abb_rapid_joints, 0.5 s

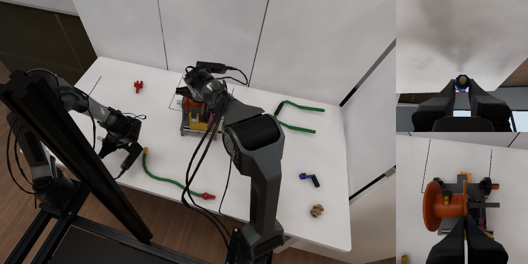R joints 41 110 -87 -23 47 45, 403 -44 175, 49 7 -87, 14 -99 0, 3. L joints -47 107 -41 38 61 24, 206 252 51, 11 63 -77, -98 19 1, 20. Camera -159 -195 799, 55 16 -82, 29 -96 0
T_ROB_R: MoveAbsJ [40.6,110.3,-87.2,-23.0,46.5,45.0], vmax, fine, tool0;
T_ROB_R: g_MoveTo 3.3;
T_ROB_L: MoveAbsJ [-47.2,106.8,-41.2,38.5,61.0,24.3], vmax, fine, tool0;
T_ROB_L: g_MoveTo 19.6;

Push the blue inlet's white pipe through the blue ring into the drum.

T_ROB_R: g_MoveTo 0.0;
T_ROB_L: MoveAbsJ [-42.9,89.2,-38.4,28.4,65.9,26.4], vmax, fine, tool0;
T_ROB_L: g_MoveTo 0.0;
